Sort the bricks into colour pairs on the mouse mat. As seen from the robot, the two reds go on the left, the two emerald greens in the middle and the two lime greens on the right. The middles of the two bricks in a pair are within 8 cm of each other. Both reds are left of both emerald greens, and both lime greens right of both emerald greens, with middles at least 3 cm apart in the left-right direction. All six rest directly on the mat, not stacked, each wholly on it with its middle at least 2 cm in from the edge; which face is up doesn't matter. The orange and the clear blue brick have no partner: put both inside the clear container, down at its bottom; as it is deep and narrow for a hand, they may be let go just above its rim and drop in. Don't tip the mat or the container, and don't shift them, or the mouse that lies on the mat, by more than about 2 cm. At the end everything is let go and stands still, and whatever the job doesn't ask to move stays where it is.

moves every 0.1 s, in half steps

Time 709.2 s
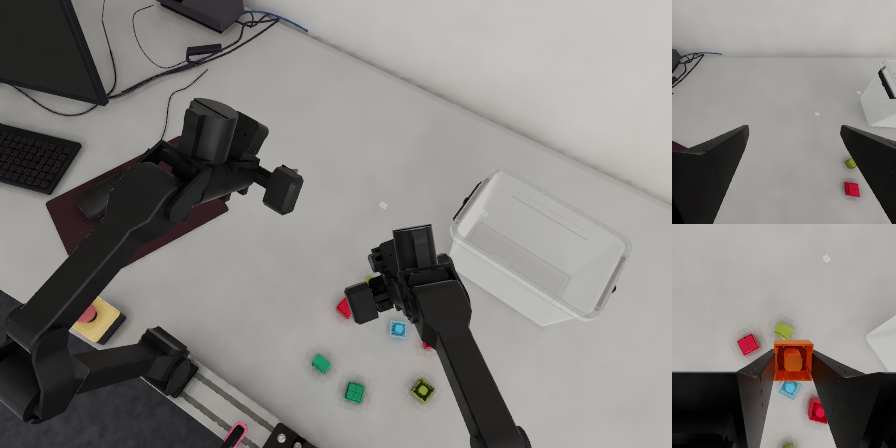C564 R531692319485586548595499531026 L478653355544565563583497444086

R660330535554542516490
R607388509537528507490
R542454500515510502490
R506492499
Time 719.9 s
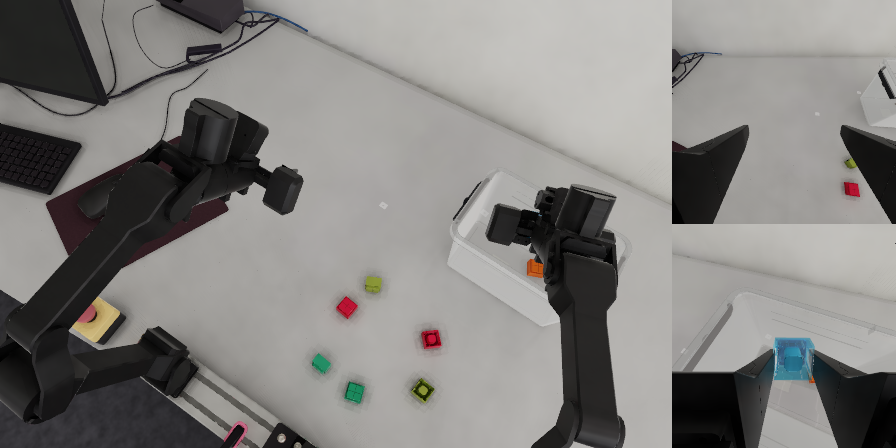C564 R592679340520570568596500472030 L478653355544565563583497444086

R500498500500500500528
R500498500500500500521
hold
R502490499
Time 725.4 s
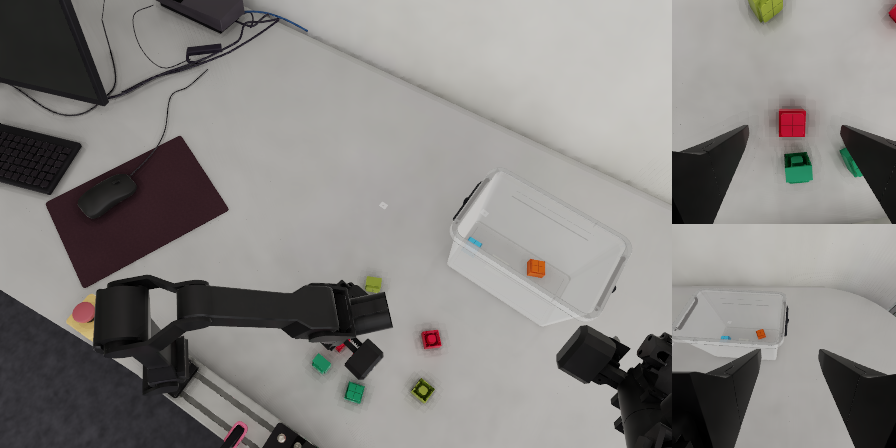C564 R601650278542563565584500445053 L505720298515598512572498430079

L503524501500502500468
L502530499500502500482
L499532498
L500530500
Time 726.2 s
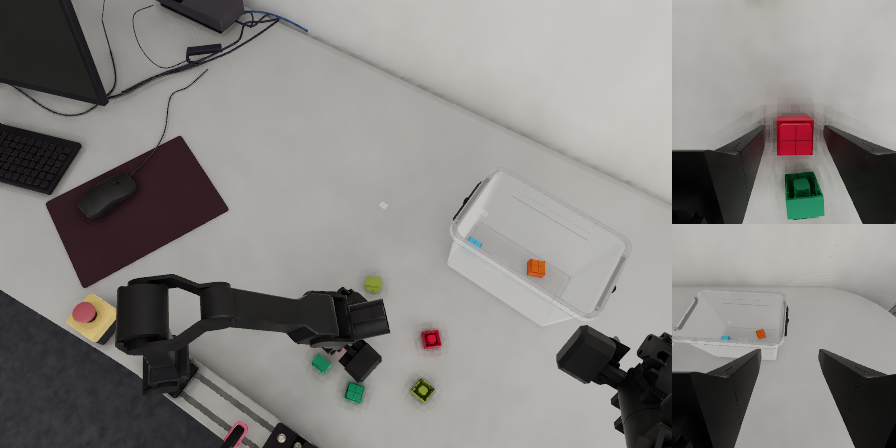C564 R601650278542563565584500445053 L505729298515598512571497430046

L499504498498500501460
L500500500500500500475
L500500500500500500487
L500500500500500500488
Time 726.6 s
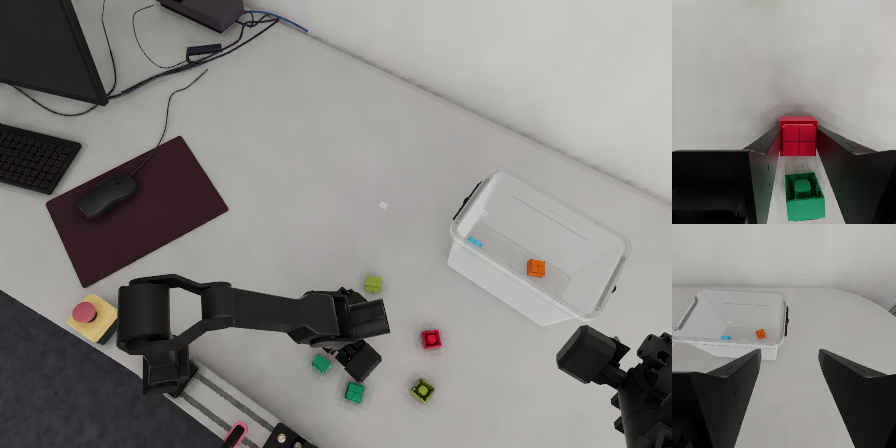C564 R601650278542563565584500445053 L505729298515598512571497430027

L500500500500500500488
L499488498
L499476498
L500470500
L500470500
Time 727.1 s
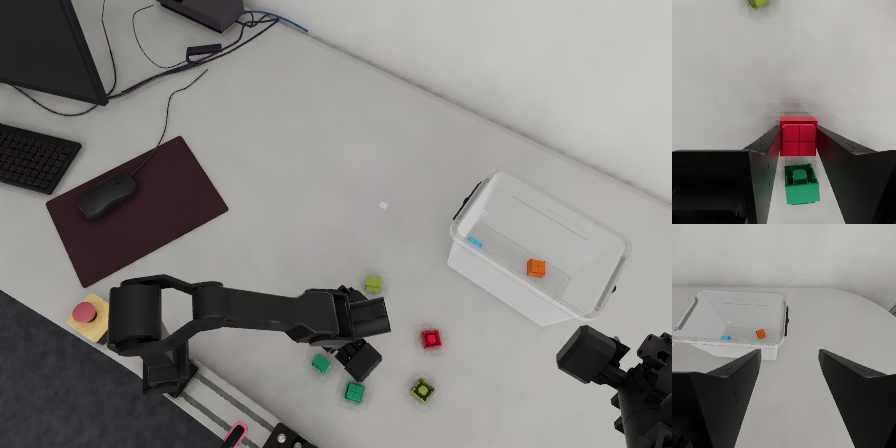C564 R601650278542563565584500445053 L505725298515598512571498430027

L500470500
L497470499
L499474498
L500484500
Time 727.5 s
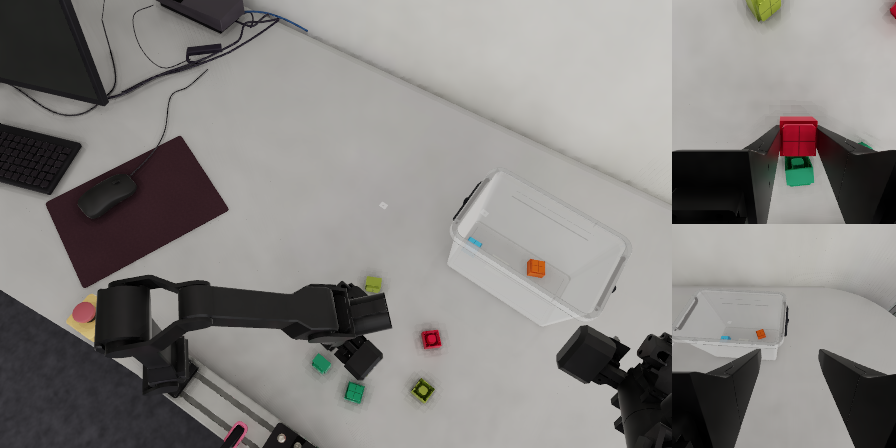C564 R601650278542563565584500445053 L505720298515598512571498429027

L501494502
hold
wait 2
L499498506500498500490
L494494528500488500490
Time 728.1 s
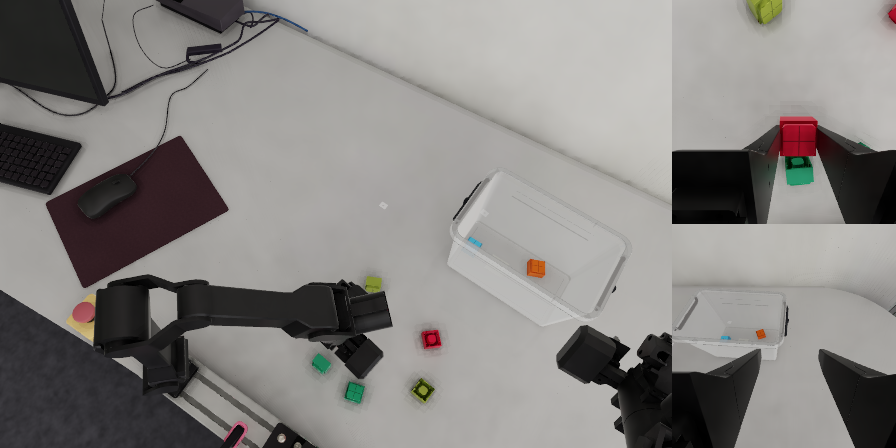C564 R601650278542563565584500445053 L505719299515598512572498431027

L484486554502478499490
L475478581505468497490
L460472602507458496490
L443468617507450496490
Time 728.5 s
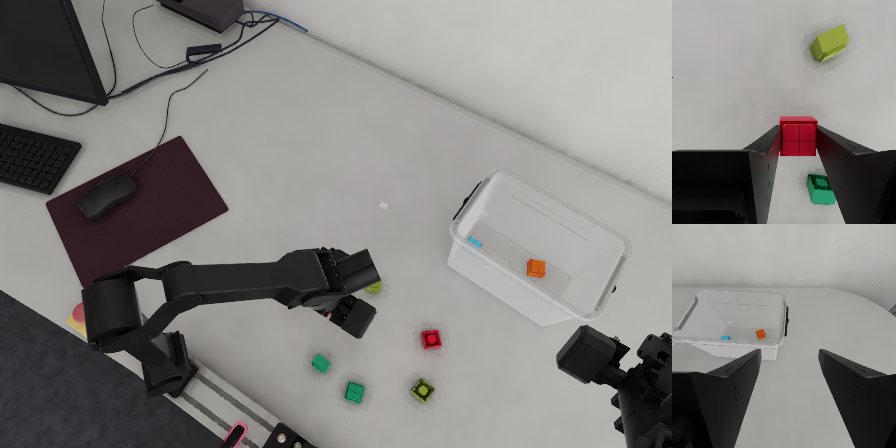C564 R601650278542563565584500445053 L499715316513597518586498450027

L424462625508446497490
L408460625508442497490
L389458621511438498490
L374458608511436498490
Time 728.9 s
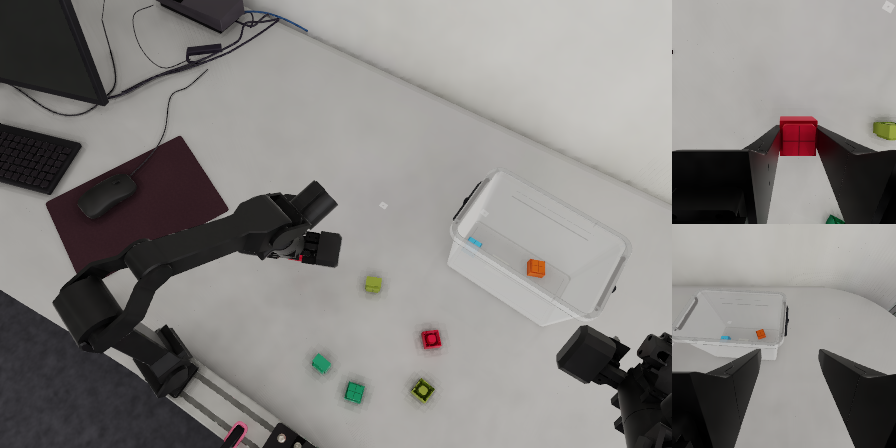C564 R601650278542563565584500445053 L480707341505596528599498489027

L363456594509436499490
L359458576509440499490
L359460557508444502490
L369466539508448502490
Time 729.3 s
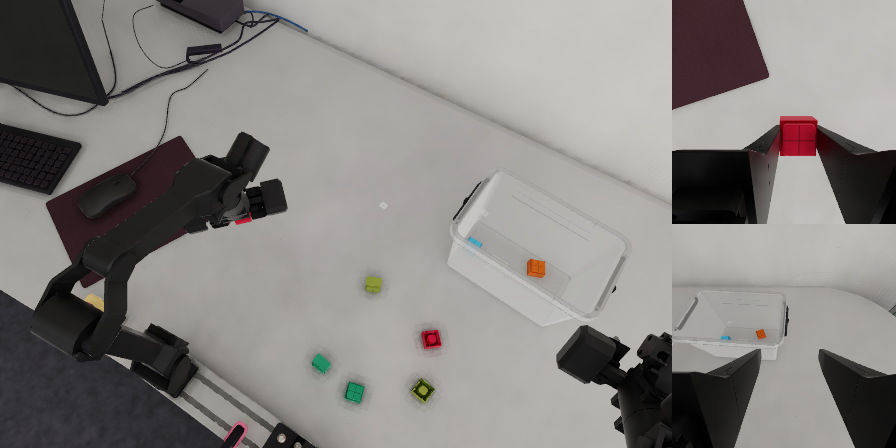C564 R601650278542563565584500445053 L452699355492594534596497529027

L384468525508454502490
L402474513506462501490
L429480507504472502490
L457490503503482501490
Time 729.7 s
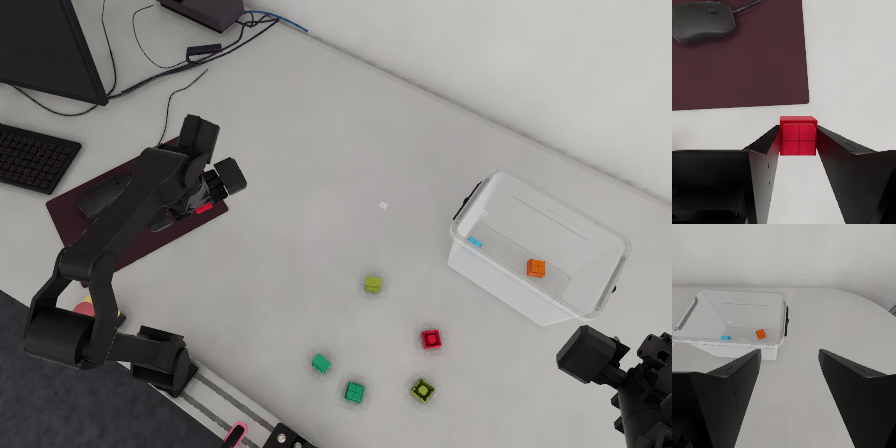C564 R601650278542563565584500445053 L435694358483592534586497551027

L484496501503494501490
L496498500
hold
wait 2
L497500507497498499490
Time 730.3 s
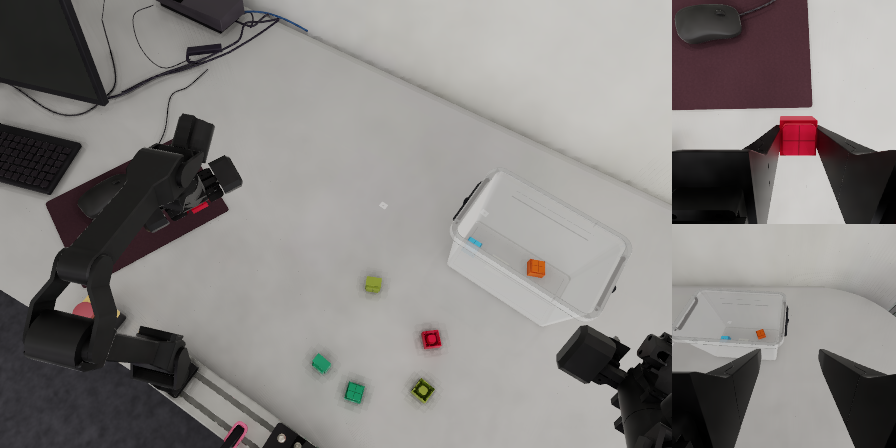C564 R601650278542563565584500445053 L434694359482592534585497553027

L487506525494494499490
L473514547493488497490
L456524570492484495490
L439534585491482494490
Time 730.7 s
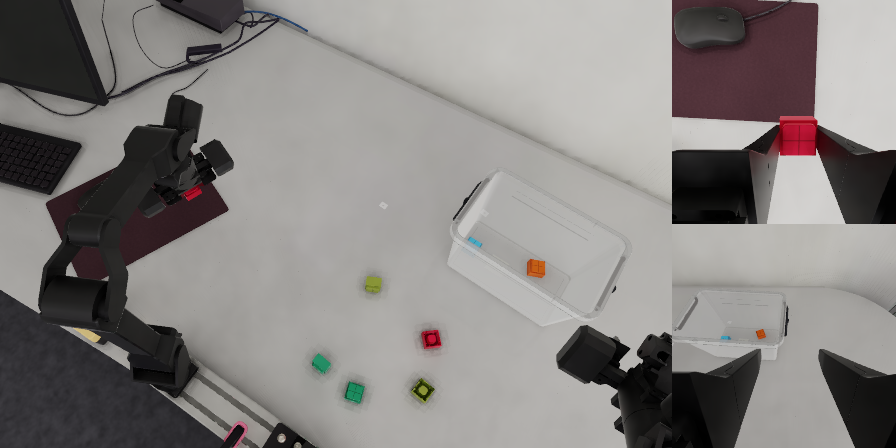C564 R601650278542563565584500445053 L427697369482594528580497561027

L423546592488480491490
L410560586488478491490
L400570578489476490490
L401574564491478489490
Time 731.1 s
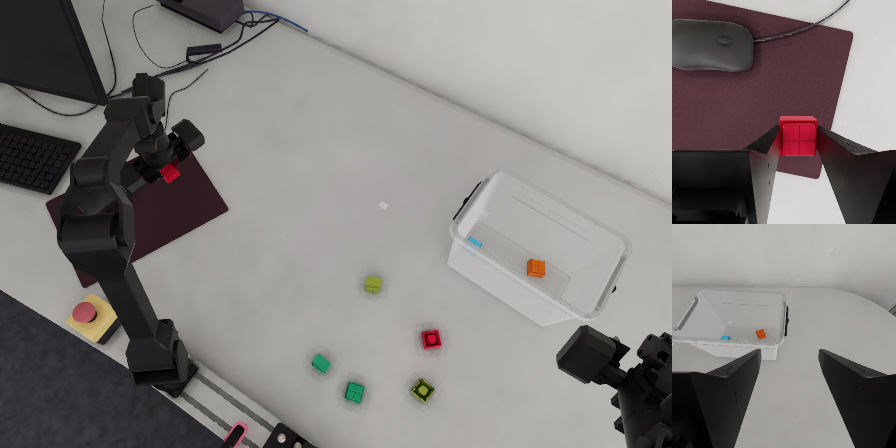C564 R601650278542563565584500445053 L409710386484597518569498573027

L410572549494482490490
L427558531496486493490
L457538517497492495490
L481516507
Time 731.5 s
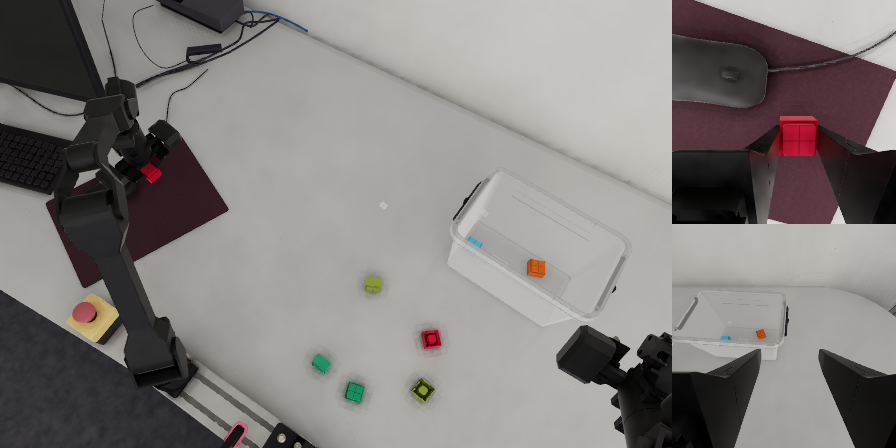C564 R601650278542563565584500445053 L396720391487598513562498578027

L497504502
hold
hold
hold
L500512500
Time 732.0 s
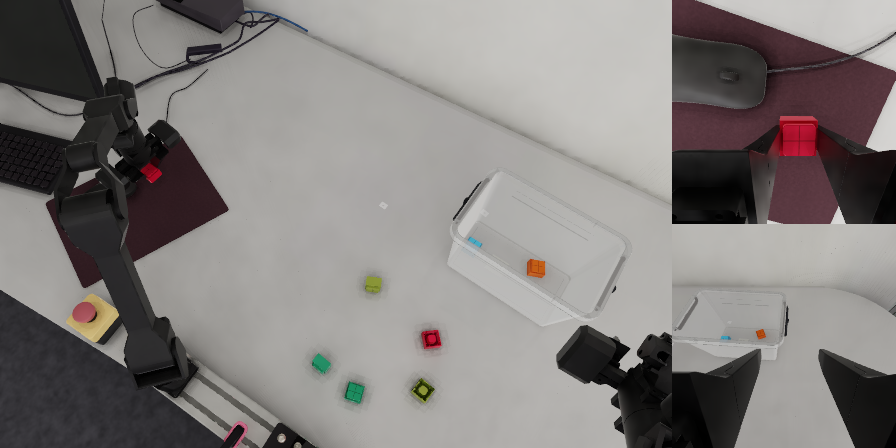C564 R601650278542563565584500445053 L396720391488598513562497578027

L500524500
L500530500
L500532500
L501528502
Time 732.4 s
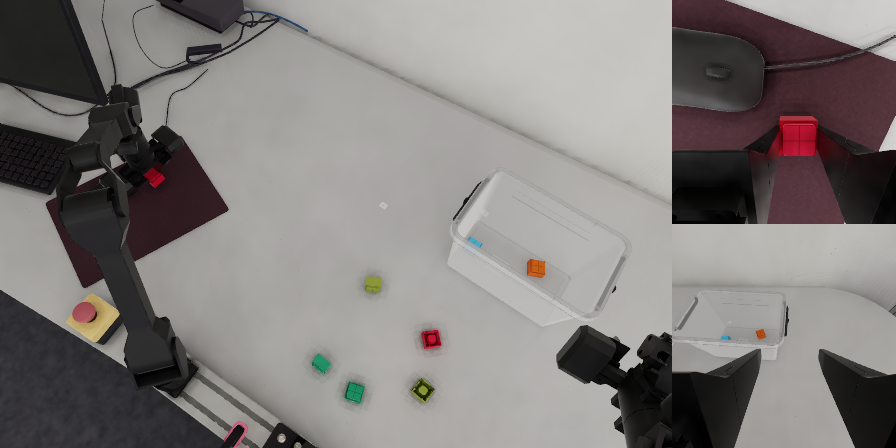C564 R601650278542563565584500445053 L396726391488598513562497578027

L501524502
L500512500498502501522
L500504500498500501522
L500500500500500500516
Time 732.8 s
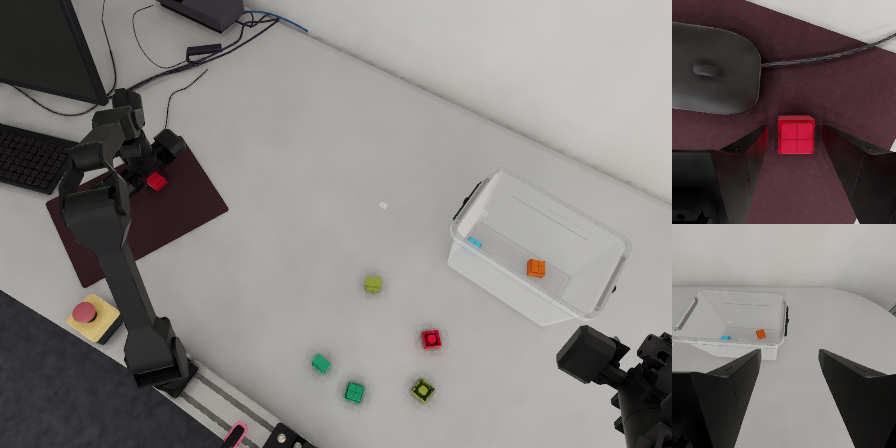C564 R601650278542563565584500445053 L396728391487598513563498578050

L500498500
L501488497
L502474499
L500478500
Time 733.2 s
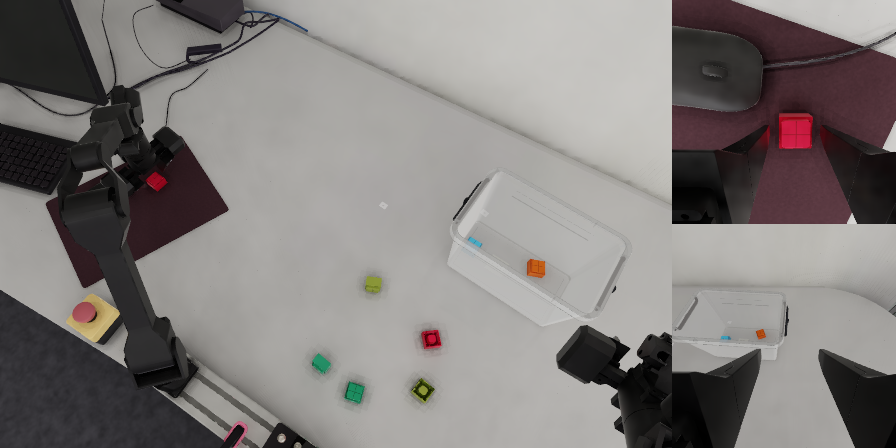C564 R601650278542563565584500445053 L396725391487598513563498578048

L500478500500500500506
L500476500500500500506
L499470498
L500468500
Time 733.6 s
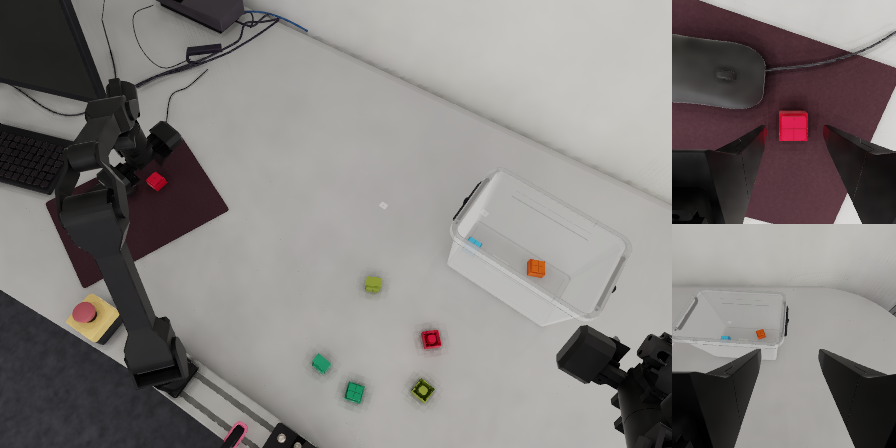C564 R601650278542563565584500445053 L396720391487598513563498578053

L499472498
L500484500
L500496500
hold
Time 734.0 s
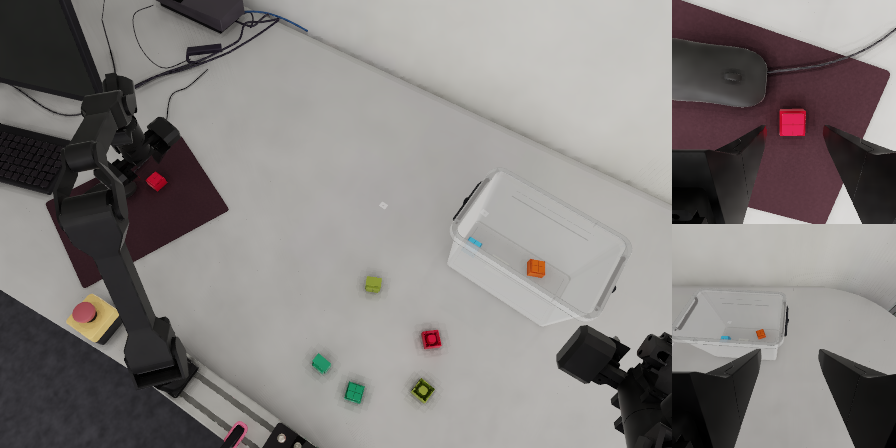C564 R601650278542563565584500445053 L397718391487598513563498578053

hold
L507500503500502500500
L528500506500510500500
L559500515500522500500
L589500518500532500500
L618498519500542500500
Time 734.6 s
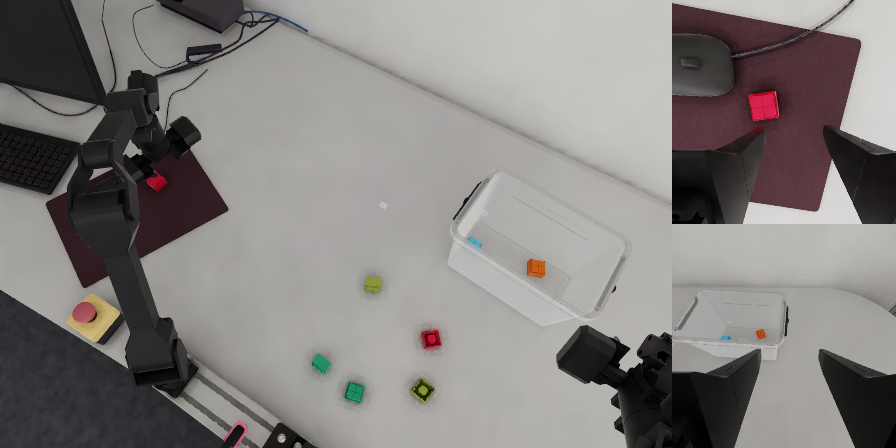C564 R601650278542563565584500445053 L410718394489598515575498566053

L643500515500550500500
L664500507500558500500
L684500494498564501500
L697500477498570501500
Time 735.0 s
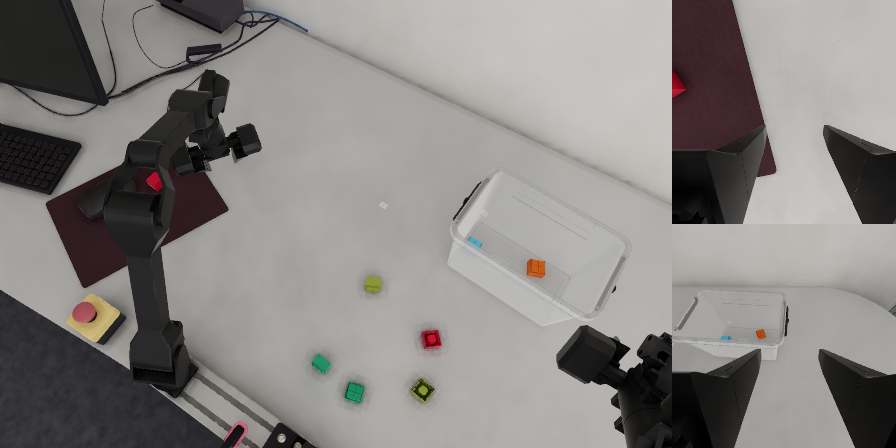C564 R601650278542563565584500445053 L443718394496598518595498530053

L708500456500574500500
L712502432500578500500
L710500410500580500500
L704500388500582500500
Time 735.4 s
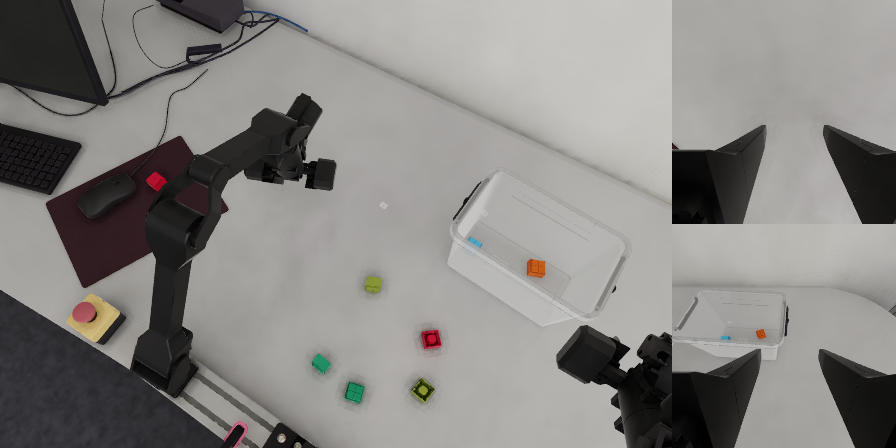C564 R601650278542563565584500445053 L485718379506598517597498476053

L691500368500582500500
L676500351500582500500
L656500338500580500500
L634500330503576501500
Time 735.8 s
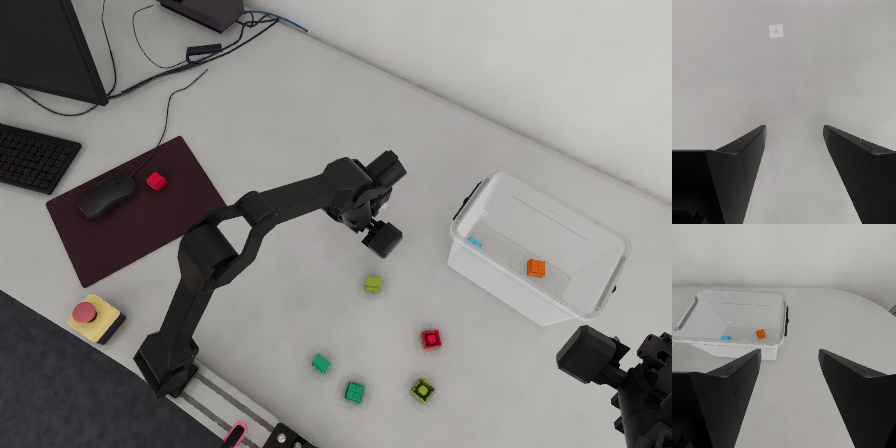C564 R601650278542563565584500446053 L519718349514598511569498428053

L610500328503572501500
L590500329500568500500
L570500339500562500500
L551500355501554497500
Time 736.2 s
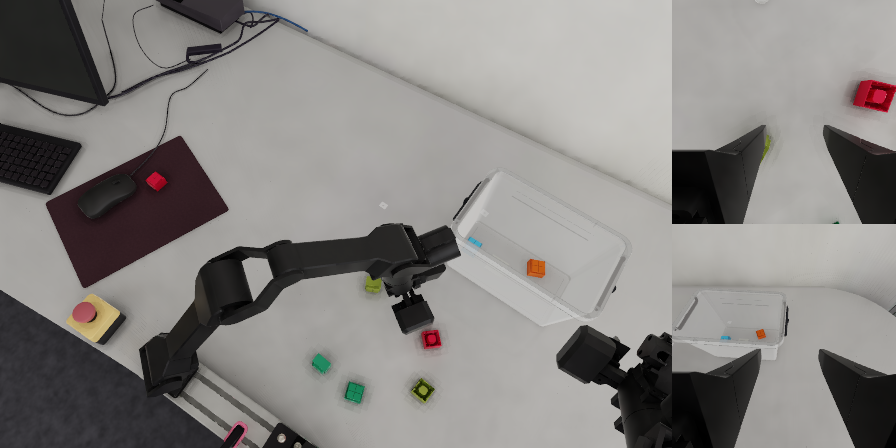C564 R601650278542563565584500446053 L536718316518598504530499404053

L535500375502546499500
L522500399502536499500
L516498427500526500500
L507500458500516500500
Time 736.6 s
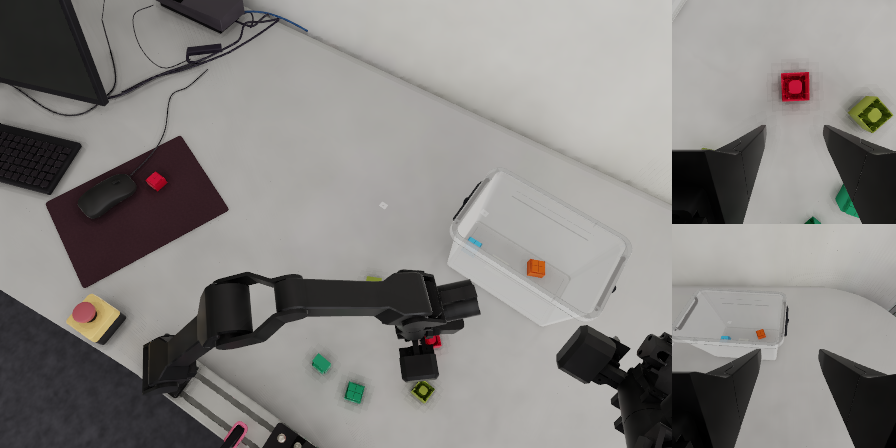C564 R601650278542563565584500446053 L540718297519598500507499400053

L504498483500506500500
hold
hold
hold
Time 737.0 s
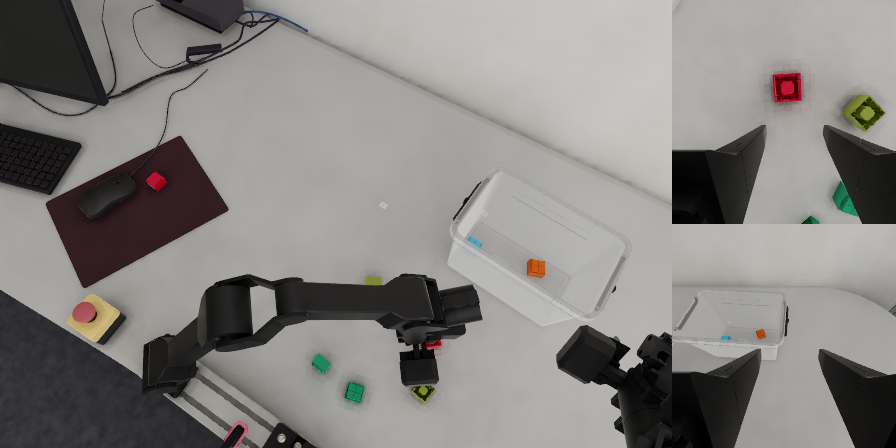C564 R601650278542563565584500446053 L541718296519598500505499400053

hold
L511504503500498500500
L523506502500496500500
L528508504500494500500
L528508504500492500500
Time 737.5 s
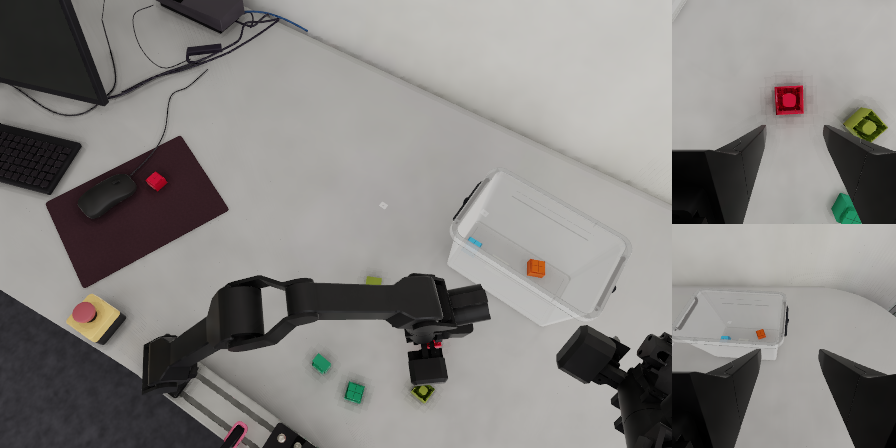C564 R601650278542563565584500446053 L545719297519598500508499400053

L529506505499492498500
L529506505499494498500
L529506505500494500500
L524506504
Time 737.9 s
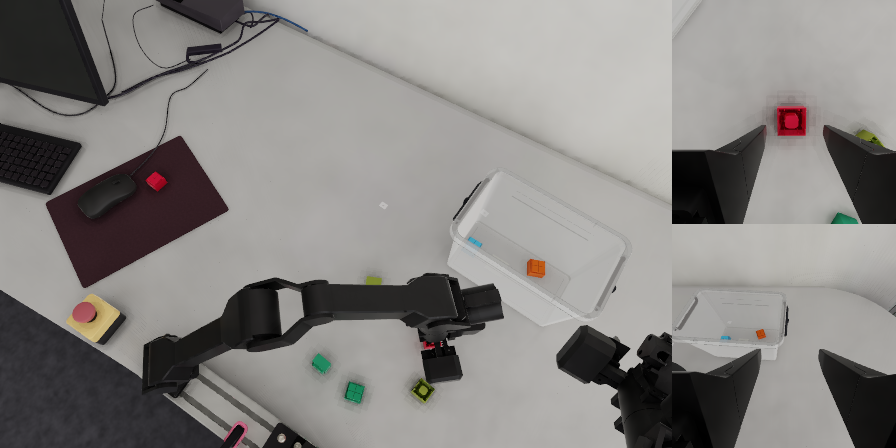C564 R601650278542563565584500446053 L550721298519598501513498401053

L513516502
L504524500
L500530500
L500530500
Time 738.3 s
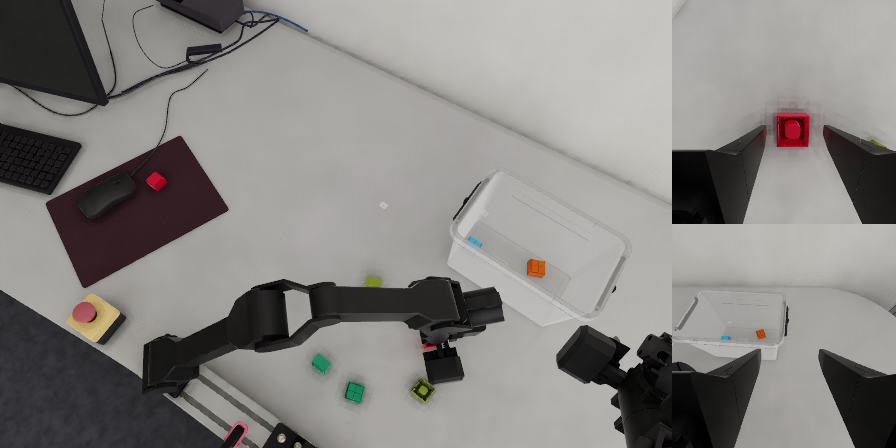C564 R601650278542563565584500446053 L551725298519598501513498401053

L503530501
L501526502
L500514500500500500460
L500504500500500500460
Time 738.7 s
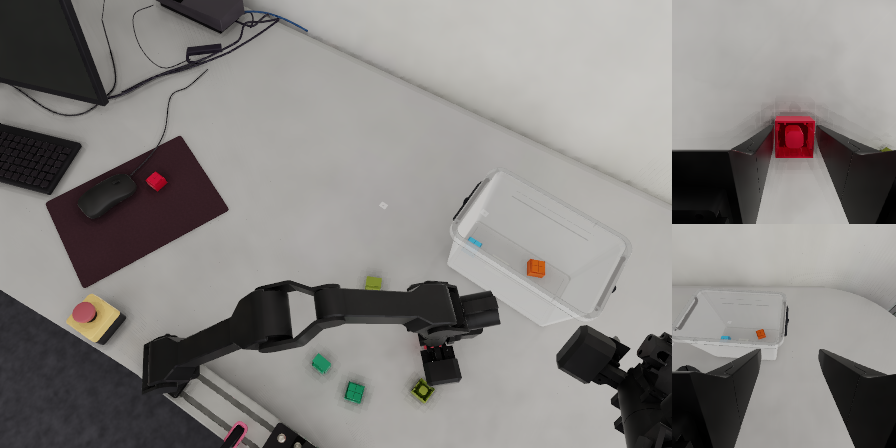C564 R601650278542563565584500446053 L551729298519598501513498401033

L500500500500500500475
L500498500500500500487
L500500500500500500487
L500500500500500500487
L500488500
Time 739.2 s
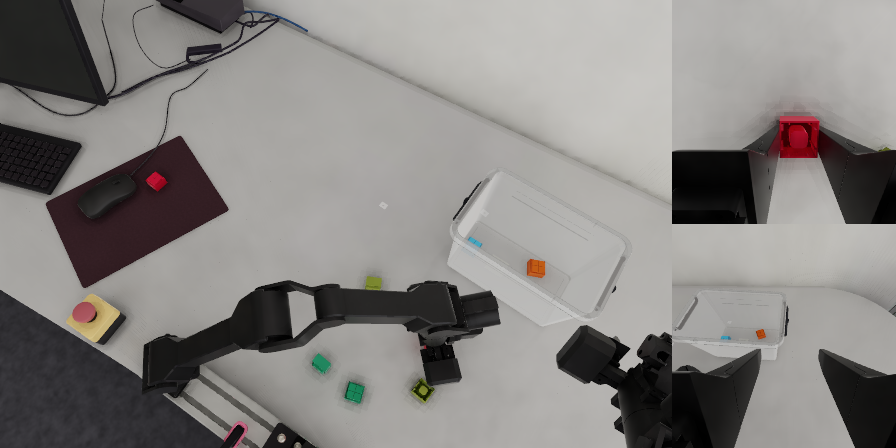C564 R601650278542563565584500446053 L551729298519598501513498401027

L500476500
L500470500
L498468501
L498470501
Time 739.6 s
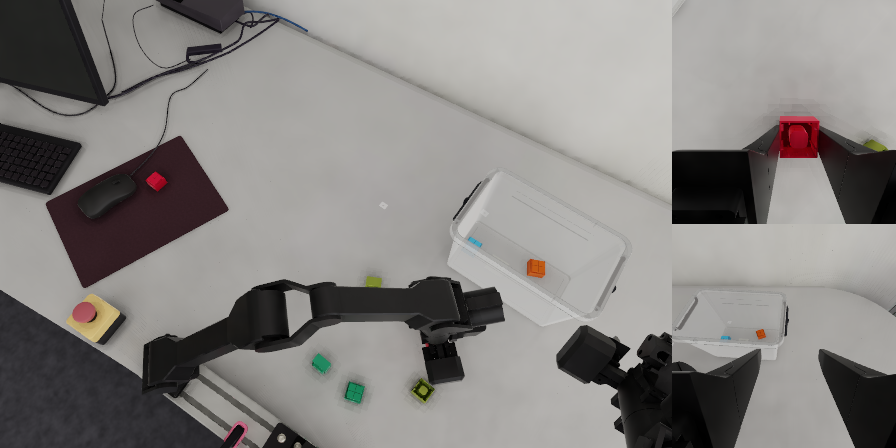C564 R601650278542563565584500446053 L551724298518598501513498401027

L500476500
L489486497
L478490495
L472492496
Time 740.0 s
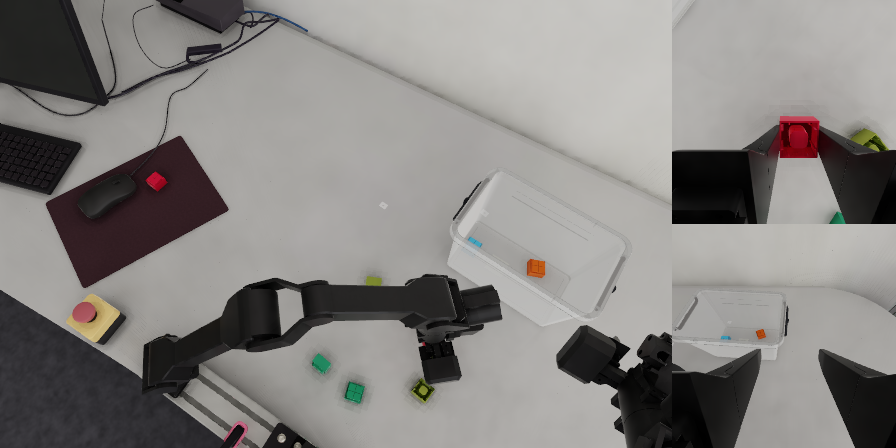C564 R601650278542563565584500446053 L548721297518598501513498401027

L475492497
L477492498
L480494498
L485494498
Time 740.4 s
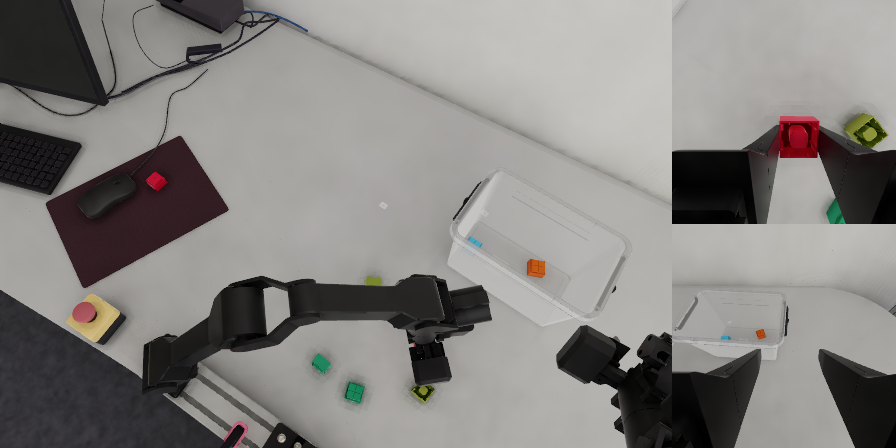C564 R601650278542563565584500446053 L544719297518598501513498401027

L485496498
L485496498
L486496497
L489496497
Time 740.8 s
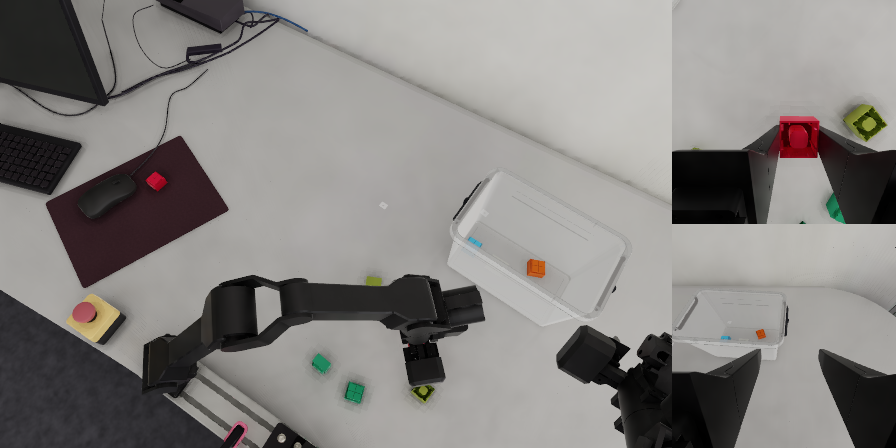C564 R601650278542563565584500446053 L541718296519598501513498401027

L489496497
L490496499
L489496497
L490496499
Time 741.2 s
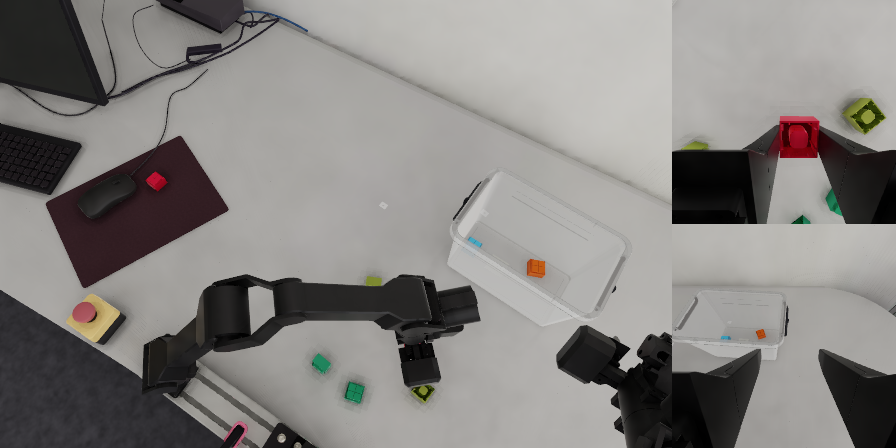C564 R601650278542563565584500446053 L539718296519598501513498401027

L492498498
L493498500
L492496498
L492496498
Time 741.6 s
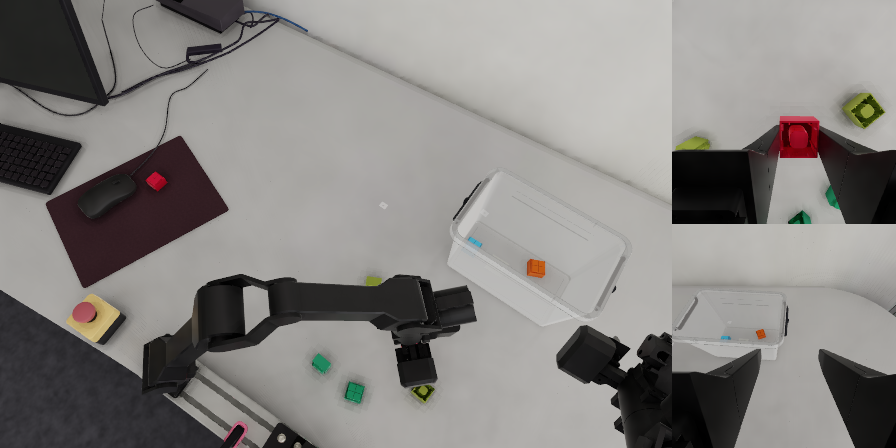C564 R601650278542563565584500446053 L538717296519598501513498401027

L490498499
L489496497
L490496499
L492498498
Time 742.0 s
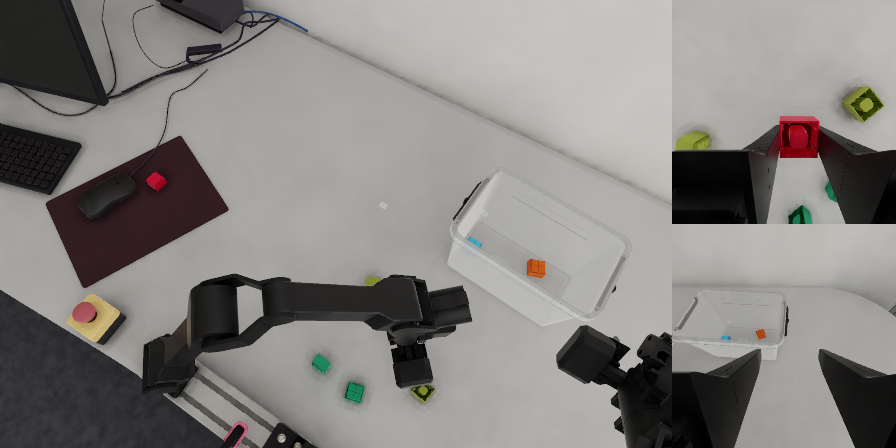C564 R601650278542563565584500446053 L536717296519598501513498401027

hold
hold
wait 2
L500500507500496500490
L501498528500488500490
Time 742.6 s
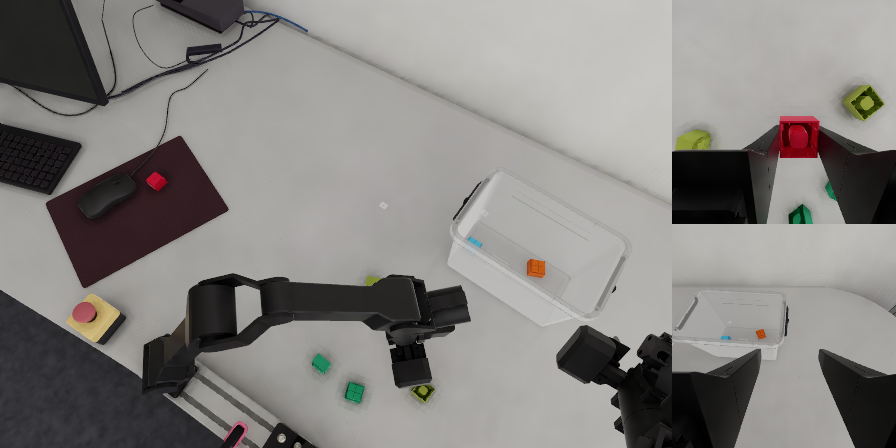C564 R601650278542563565584500446053 L536716297519598501514498401027

L496500559500478500490
L489500589500466500490
L480502616500456500490
L470502638500448500490
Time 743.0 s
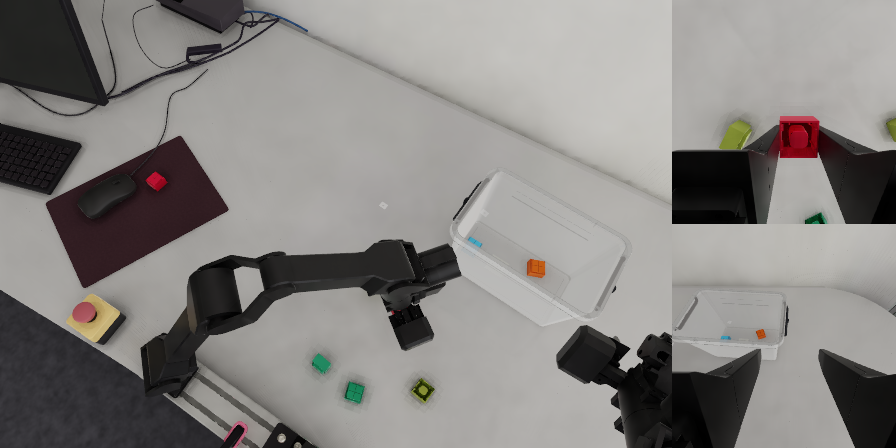C564 R601650278542563565584500446053 L533717316518598506539498408027

L453502656498440501490
L434504670498434501490
L411502680500428500490
L387504683498424501490
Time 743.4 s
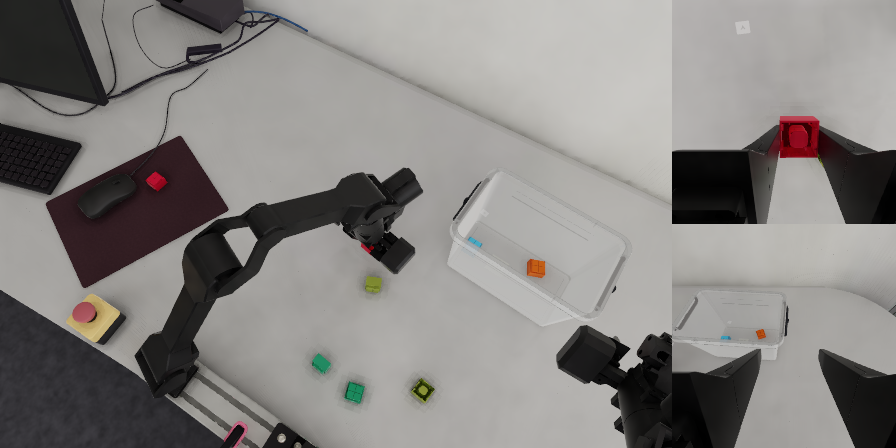C564 R601650278542563565584500446053 L519717350513598513576498436027

L365504678497420499490
L344504670499418498490
L326506655500418500490
L310504637500418500490
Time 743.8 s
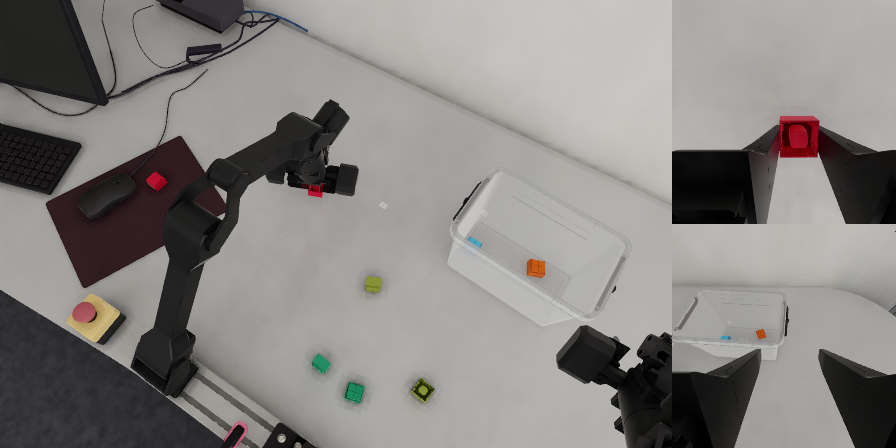C564 R601650278542563565584500446053 L487718383504598517599498487027

L299504615500420500490
L292506594500422500490
L293504572500424500490
L300506549500430500490
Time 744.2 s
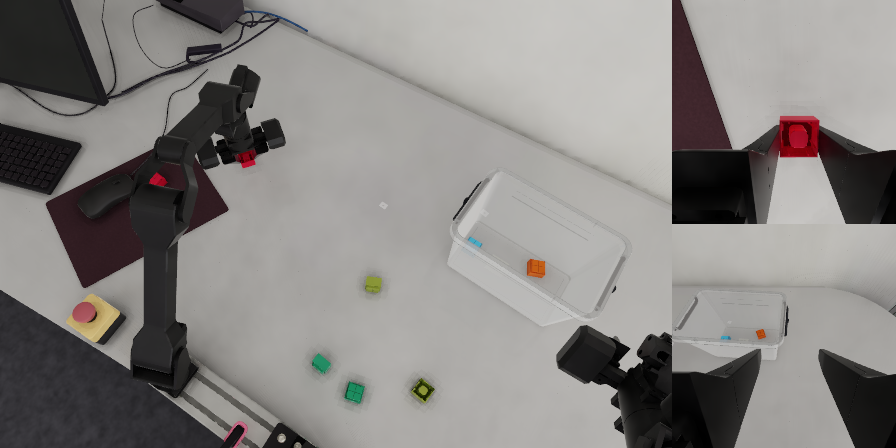C564 R601650278542563565584500446053 L446719401495598517592498540027

L314506530500436500490
L334506516502444499490
L357504504502452499490
L385502496500462500490
